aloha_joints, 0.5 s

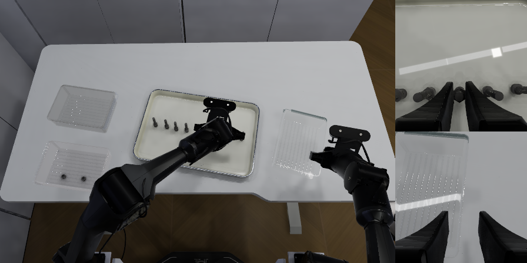R joints -12 67 -39 5 33 -5, 279 -356 121, 56 -12 -82, -21 -98 0, 29. L joints -50 123 -102 21 51 -49, 386 -63 48, 46 -8 -88, -20 -98 -1, 12. Camera -14 -14 869, 44 2 -90, 1 -100 -2
[-0.875, 2.151, -1.782, 0.360, 0.883, -0.851, 0.12, -0.216, 1.165, -0.674, 0.082, 0.573, -0.085, 0.29]

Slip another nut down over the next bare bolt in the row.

[-0.876, 2.188, -1.796, 0.360, 0.889, -0.862, 0.00, -0.216, 1.165, -0.674, 0.082, 0.573, -0.085, 0.30]
